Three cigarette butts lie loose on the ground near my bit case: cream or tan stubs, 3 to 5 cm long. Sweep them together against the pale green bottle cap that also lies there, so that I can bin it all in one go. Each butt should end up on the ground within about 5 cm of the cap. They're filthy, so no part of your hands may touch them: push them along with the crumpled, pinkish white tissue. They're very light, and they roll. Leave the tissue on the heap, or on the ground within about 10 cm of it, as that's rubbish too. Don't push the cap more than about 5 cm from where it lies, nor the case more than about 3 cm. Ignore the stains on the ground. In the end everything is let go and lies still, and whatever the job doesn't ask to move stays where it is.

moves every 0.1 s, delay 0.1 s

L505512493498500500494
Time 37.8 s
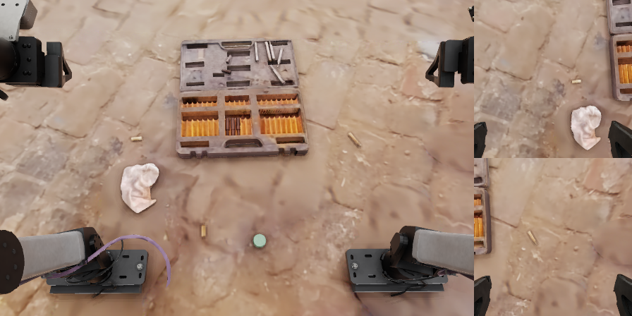C564 R594607346499588547600502500090 L416608343499588548600502500089

L511524486497500500494
L511525484497499500500
L512523483498499500490
L512523484499498500490
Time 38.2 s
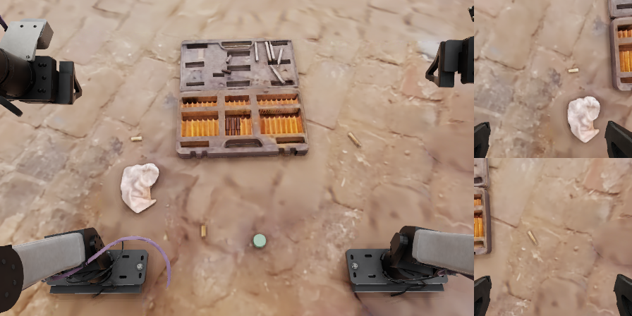C564 R594607346499588547600502500090 L419615340500590544600501498084

L514531481498498500495
L510523486
L509521487499497500491
L510523487499497500491
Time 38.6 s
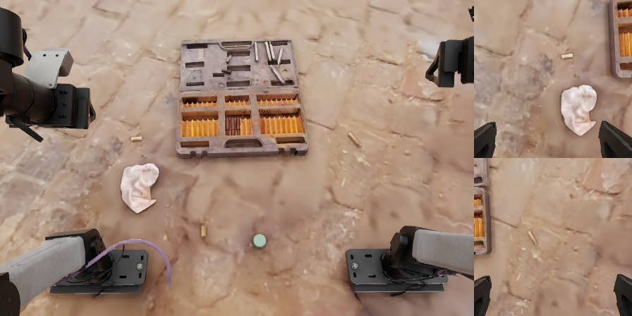C564 R594607346499588547600502500090 L424625333500592540600501498073

L514532482497498500495
L510523485498497500500
L509522486498497501491
L510525486498496501491
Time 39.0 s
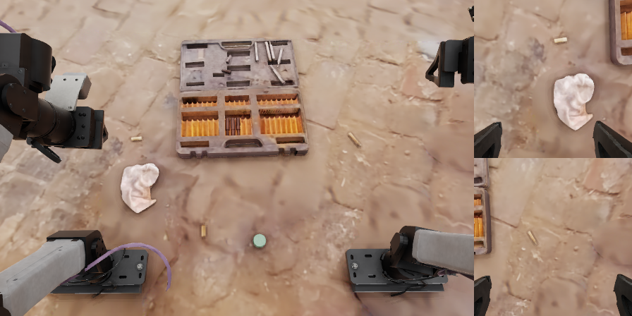C564 R594607346499588547600502500090 L428634328501593536600500498065

L513533480497497500494
L508524485498496500500
L508523486498496500491
L510525487498496500491
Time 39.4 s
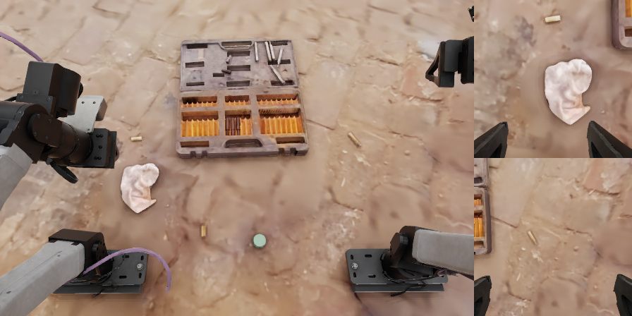C564 R594607346499588547600502500090 L432643323501595532600500497058

L512530483497497500495
L508525485497496500500
L506519489499496500492
L505515491499496501492
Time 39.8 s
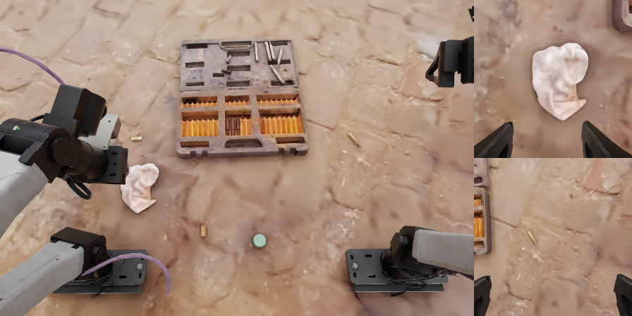C564 R594607346499588547600502500090 L437652317501596529600500497048

L504514491499497501500
L502512492499496501500
L501510493500496501500
L501509494500497501500
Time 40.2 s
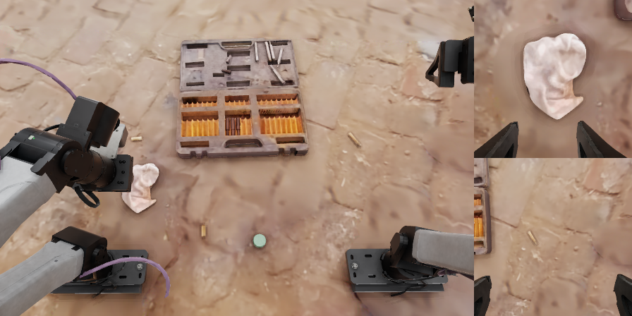C564 R594607346499588547600502500090 L439657315501596527600500498042

L501508494
L500508494499498501500
L500508494
L499506495
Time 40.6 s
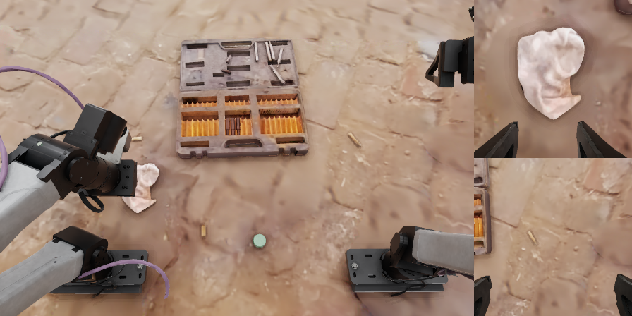C564 R594607346499588547600502500090 L440659314501596527600499499042

L498504496
L497502497
L497501497
L497502496
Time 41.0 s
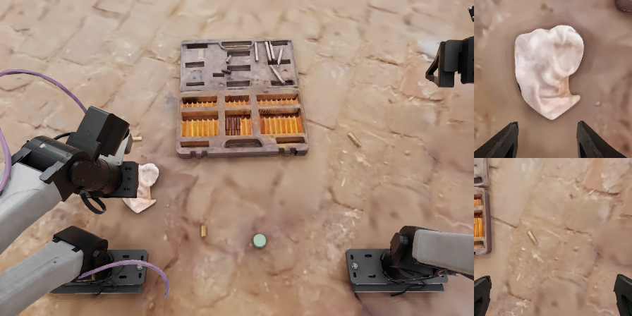C564 R594607346499588547600502500090 L441660313501596527600499500042

L496502496
L497501497
L497501497
L498501497
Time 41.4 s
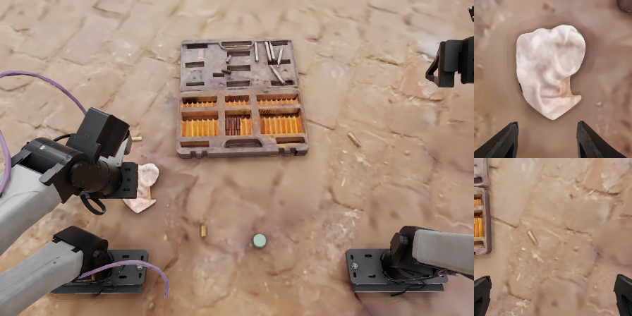C564 R594607346499588547600502500090 L440660313500596528600500500042

L498501497
L499501497
L499501498
hold
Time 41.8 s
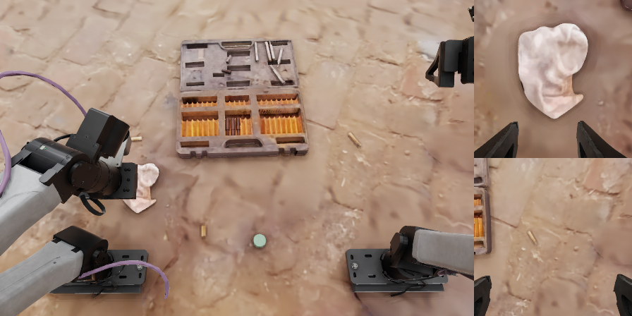C564 R594607346499588547600502500090 L440660313500596527600500501042

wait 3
L501512499493499500500
L501524497487499500500
L503534496482499499500
L504536498482499498500
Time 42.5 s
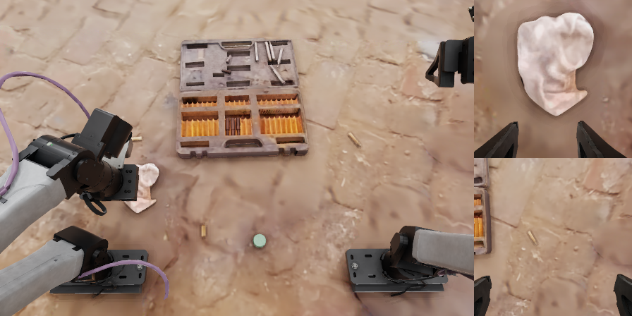C564 R594607346499588547600502500090 L439665311498598518600502502042

L506529501487499496500
L507517505494500495500
L507514506498500496500
L506514505499501496500
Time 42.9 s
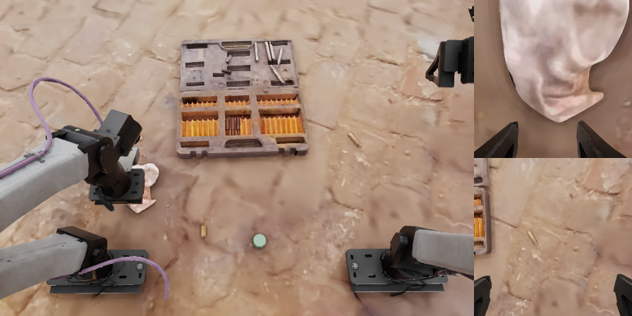C564 R594607346499588547600502500090 L439674310497600502600503503042

L504515503
L504513503
L503511504
L503510504
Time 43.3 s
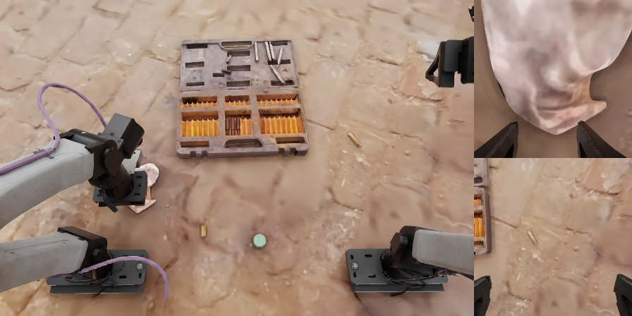C564 R594607346499588547600502500090 L440678310498600501600502503042

L503510503
L503510503
L503508503
L503506503499500498495
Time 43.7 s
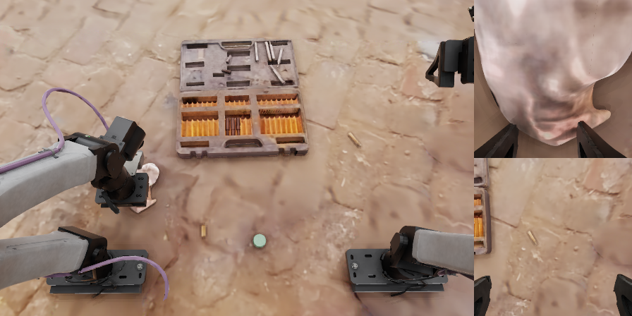C564 R594607346499588547600502500090 L440680310498600501600502502042

L503503502499500498495
L502503502499500499492
L502502503500500499492
L502502503500500498492
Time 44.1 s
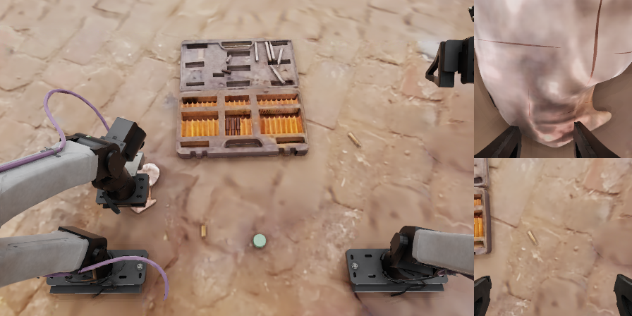C564 R594607346499588547600502500090 L440681310498600501600502502037

L504501503500500497492
L504501502500500497492
L504501502500500498495
L504500502501500498495
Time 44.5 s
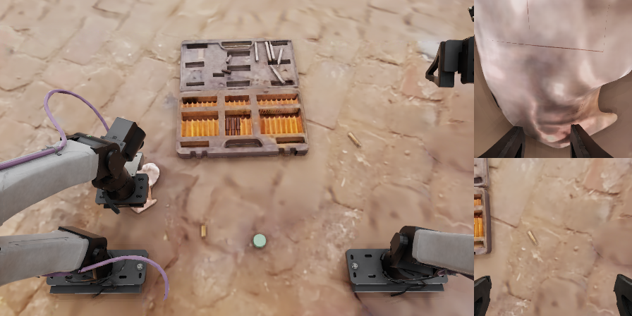C564 R594607346499588547600502500090 L439681310498600500600502503031

L504500502501500498506
L504500502
L504500502
L504500502
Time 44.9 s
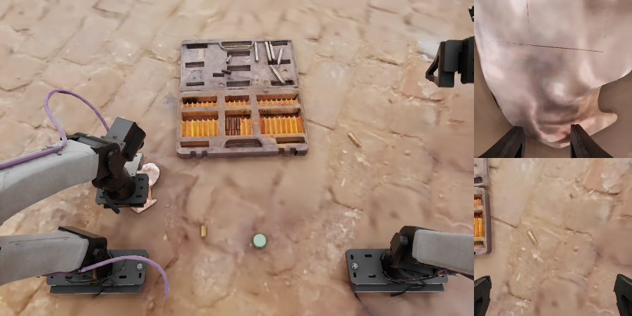C564 R594607346499588547600502500090 L439681310498600500600502503031

L504500502
L504500502
L504500503
L504500502
L504500502
L504500502
L504500502
L504500503
L504500502
L504499503
L504498503
L504498502
L504498502
L504498503
L504498503
L504498502
L504498502
L504498503
L504498503
L504498503
L503498502
L504498503
L504498503
L503498503
L504498503
L504498503
L503498503501500498490
L503498503
L503498503
L503498503
L503498503
L503499503
L503498503
L503498503
L503499503
L503499503
L503499503
L503499503
L503499503
L503499503
L503499503
L503499503
L503499503
L503499503
L503499503
L503499503
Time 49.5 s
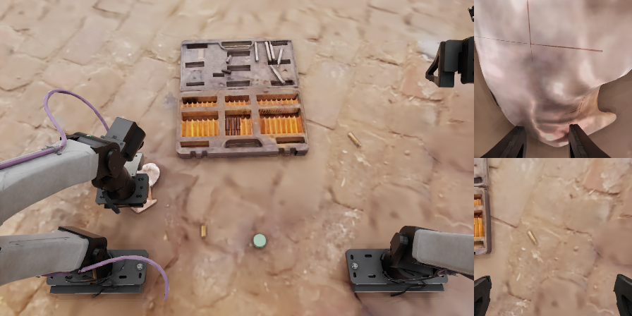C564 R594607346499588547600502500090 L440681310498600499600502503029

L503499503
L501499503501501500485
L500499503501501501486
L499499503502500501486
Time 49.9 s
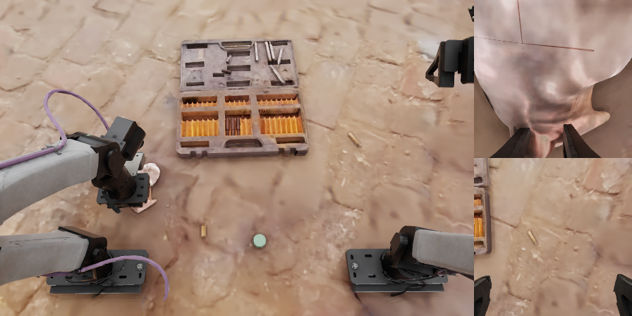C564 R594607346499588547600502500090 L441681310500600499600500503021

L499499503502500501492
L500499502501500500492
L500499502501500501492
L500499502
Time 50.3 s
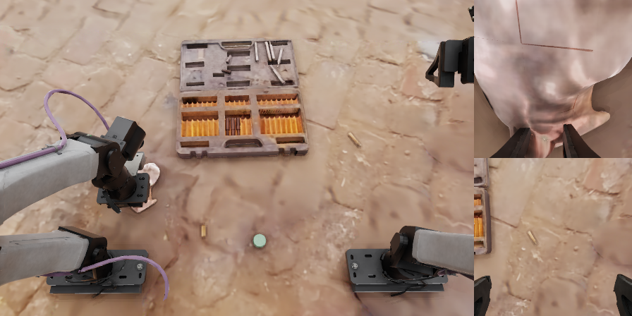C564 R594607346499588547600502500090 L441681310500600499600500503021

L499499502
L499499502
L499483501501506500490
L499466499501511500490
L499445496501519500490
L498433486497524501490
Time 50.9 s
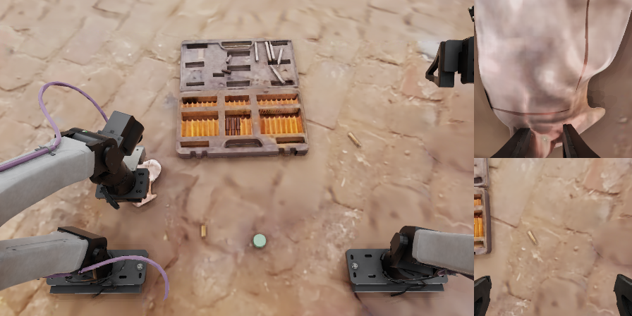C564 R594607346499588547600502500090 L441675313502600505600499498021

L499440475493528503490
L501450468489530505490
L506470464488530505490
L510481465489530505490
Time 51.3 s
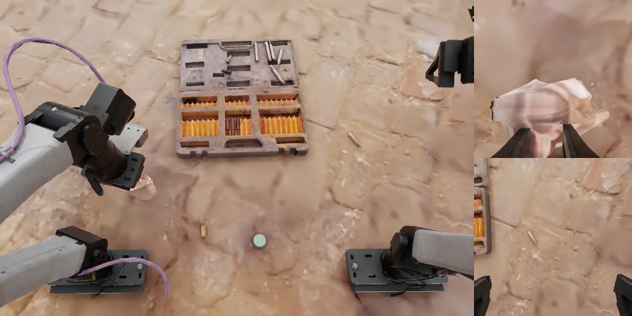C564 R594607346499588547600502500090 L444656314503599510596500472021

L514491468491529504490
L517495473493528503490
L519496478495527502490
L520497480496527502490
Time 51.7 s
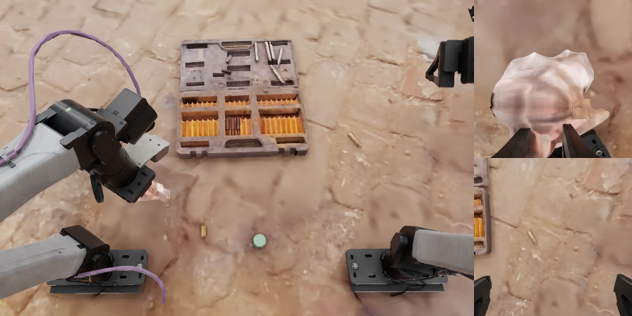C564 R594607346499588547600502500090 L450653308502600504583501444020

L521497481496526502490
L521498482496526502490
L521498484497526502490
L522498485497526501490
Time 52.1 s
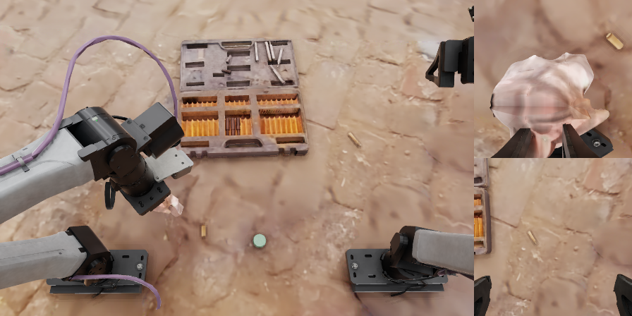C564 R594607346499588547600502500090 L458653303501600503563501422020

L523498486498527501490
L524497487498527501490
L524498487498527501490
L524498487498527501490
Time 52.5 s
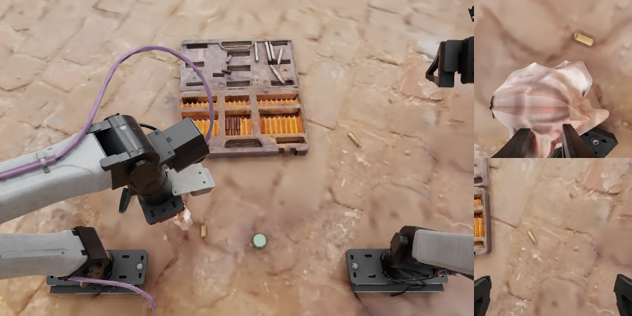C564 R594607346499588547600502500090 L466653300501600502539501408020

L523498487498527501490
L523498487498528501490
L520500488498528501490
L516503490498528501490
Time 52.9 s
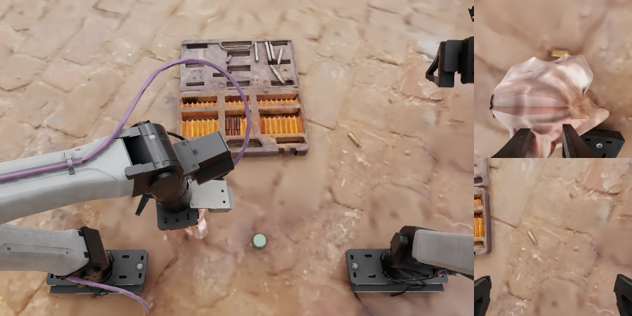C564 R594607346499588547600502500090 L475653297501600502512502401020

L499514497498526501490
L484523504498523501490
L476526505498520501490
L470527507498517501490
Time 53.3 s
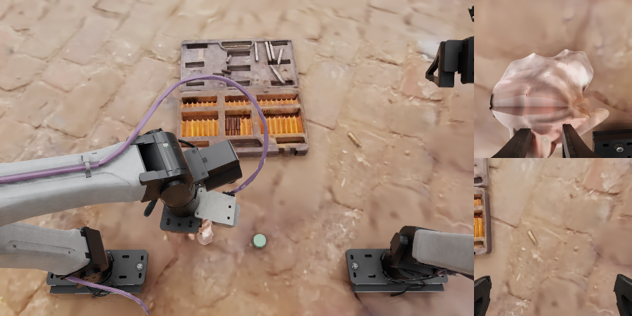C564 R594607346499588547600502500090 L475658297501600501488502401020

L472525509498518499490
L470528510498518499490
L476522506498515500490
L477522505498516499490
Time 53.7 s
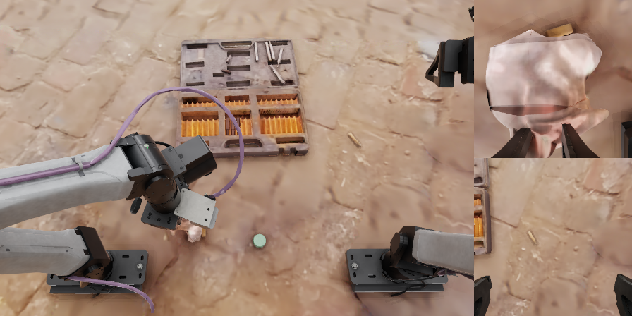C564 R594607346499588547600502500090 L466667302500600501475501403020

L478521506498515499490
L474523506498514499490
L477520504498513499490
L486513501498511499490
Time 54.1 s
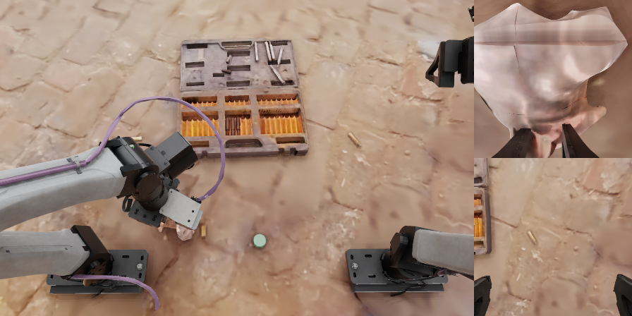C564 R594607346499588547600502500090 L459673305500600501466501406020

L488508501498509499490
L488506500497506499490
L485508498496504500490
L486507495496503500490
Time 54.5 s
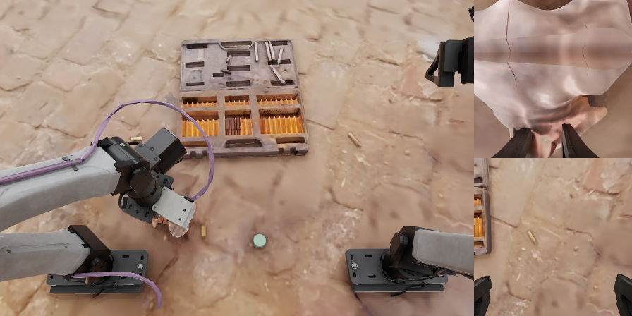C564 R594607346499588547600502500090 L455676308501600503459503409020

L487507493496503500490
L488506493496503500490
L488505493496502500490
L489505494496502500490
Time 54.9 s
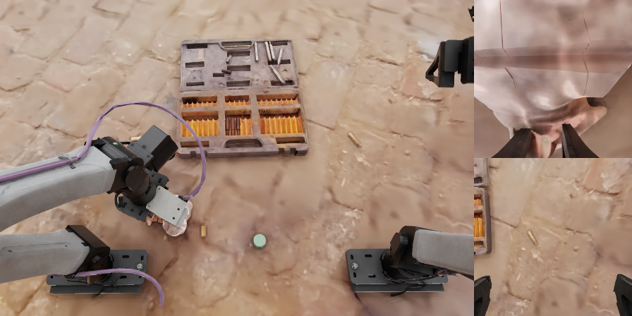C564 R594607346499588547600502500090 L452678309501600503458503409020

L491504493496502500490
L493503491496502500490
L495503490495501500490
L495503489495501500490
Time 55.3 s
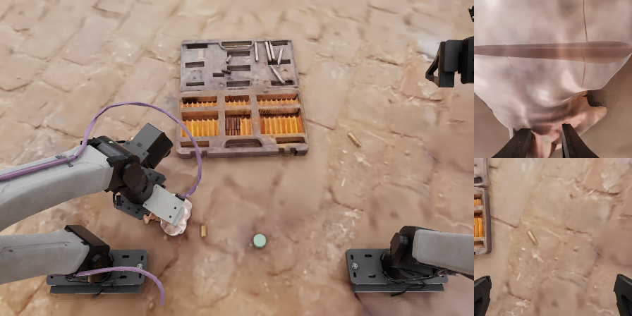C564 R594607346499588547600502500090 L450679310501600504457504410020

L495502489495500500490
L495503488495500500490
L496502489495500500490
L498501490496500500490
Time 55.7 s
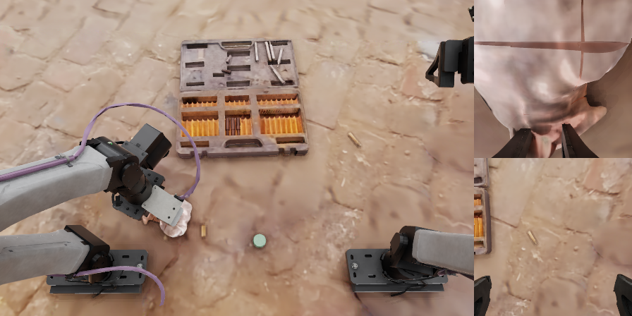C564 R594607346499588547600502500090 L450679310500600503456503410020

L499500493497500500490
L500500495
L500500497
hold
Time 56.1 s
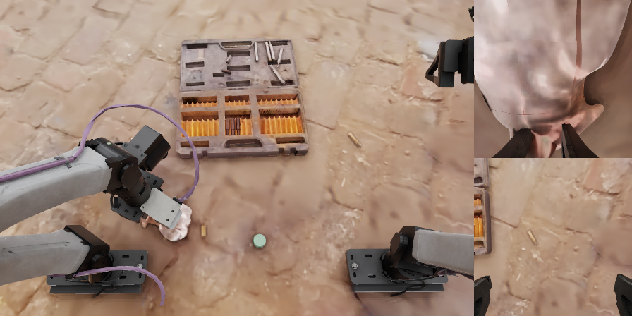C564 R594607346499588547600502500090 L449679308501600500456500410020

hold
hold
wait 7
L510500498500500500506
L521500496
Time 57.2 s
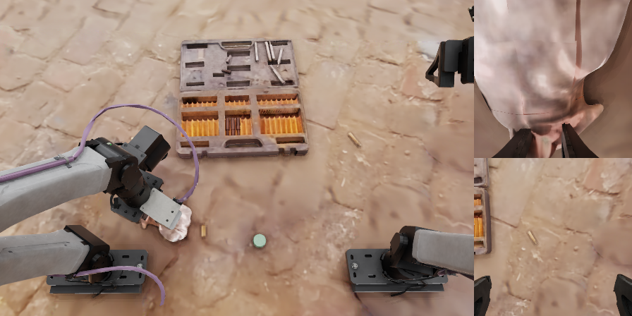C564 R594607346499588547600502500090 L449679308501600500456500410020

L534500493
L542499495
L537497501502495498500
L540497503503494497500
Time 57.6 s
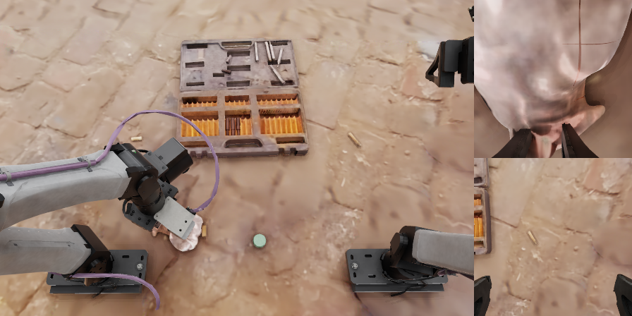C564 R594607346499589547600502500090 L456680303498600497452496412020

L542497501503494497500
L539498501503496497500
L538498501503495497500
L534498501502495497500
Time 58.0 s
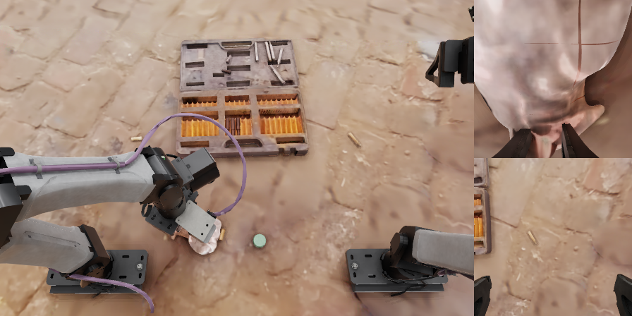C564 R594607346499589547600502500090 L468680302498600498453497412020

L534498501502496497500
L531498502502497497500
L523498503502497497500
L520498503501498497500
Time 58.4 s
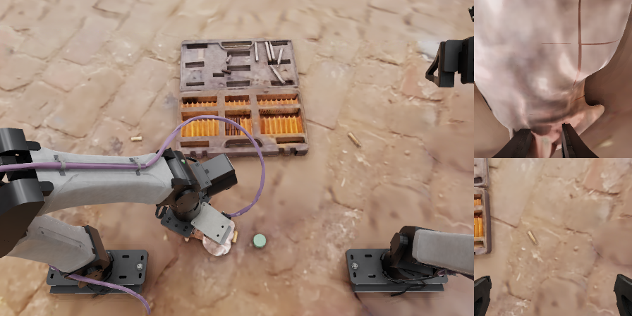C564 R594607346499589547600502500090 L475680301498600498455498411020

L519499502501498497500
L520499502
L520499502
L520499502
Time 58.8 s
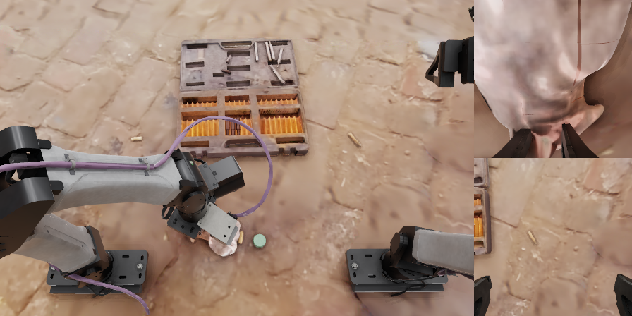C564 R594607346499589547600502500090 L478680300498600498456498410020

L520499502
L518499502
L515499502
L513499503
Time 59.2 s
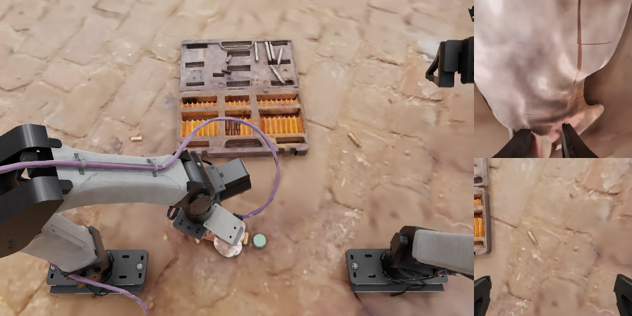C564 R594607346499589547600502500090 L481680300499600498456498410020

L512499503
L511499504
L511499504
L511499504
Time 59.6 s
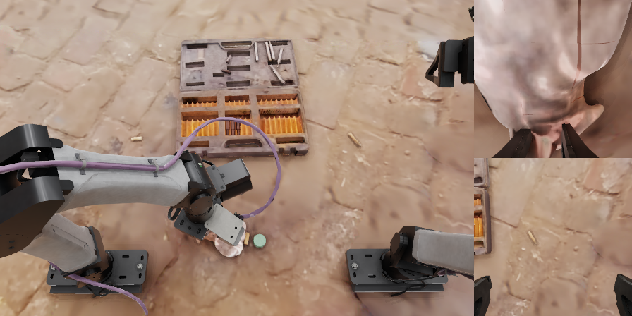C564 R594607346499589547600502500090 L481680300499600499457498410020

L510499503
L506499502
L503500501
hold
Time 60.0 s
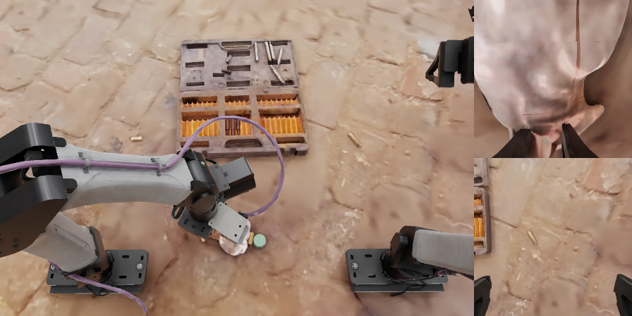C564 R594607346499589547600502500090 L483679300501600499457500410020

hold
hold
hold
L500500500500500500514
L500500500500500501512
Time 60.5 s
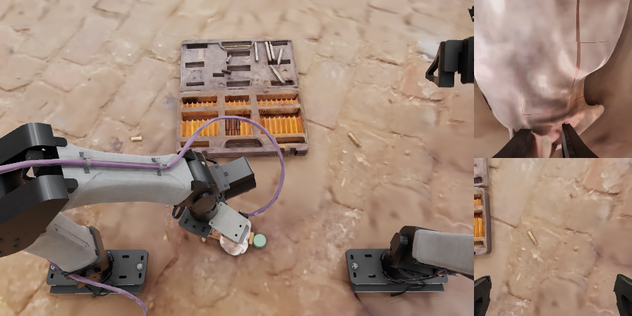C564 R594607346499589547600502500090 L484679301501600499457500410020

L500500500500500501508
hold
L498500499
L498500499
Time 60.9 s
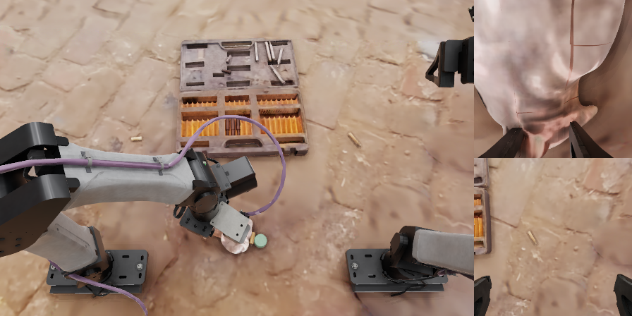C564 R594607346499589547600502500090 L484679301501600499457500410031

L497493499
L497486499
L498479500
L498475500
L497480499
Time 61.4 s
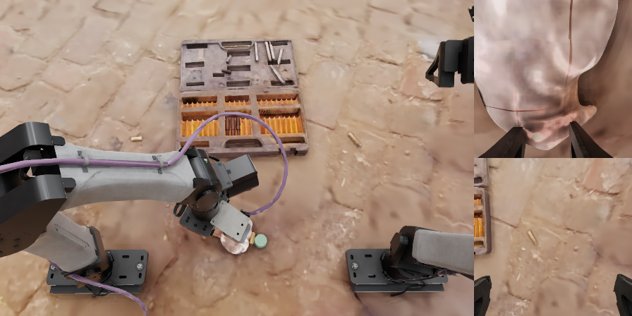C564 R594607346499589547600502500090 L485677301500600499457499410031

L496487499
L495493498
L496495499
L498495500
